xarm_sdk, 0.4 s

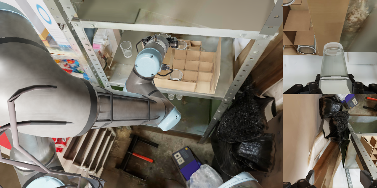R 376 -370 425, 50 0 -87, 0 100 0, 87. L 663 91 166, 86 0 -51, 0 100 0, 53. Camera 72 -1 751, 46 19 -87, 20 -97 -11
right.set_servo_cartesian([376.2, -369.7, 425.2, 179.9, 29.9, 179.8])
right.set_gripper_position(844)
left.set_servo_cartesian([662.8, 91.3, 165.5, 179.9, 59.7, 179.7])
left.set_gripper_position(516)

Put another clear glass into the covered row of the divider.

right.set_gripper_position(850)
left.set_servo_cartesian([661.6, 56.6, 165.2, 179.7, 60.1, 179.0])
left.set_gripper_position(132)
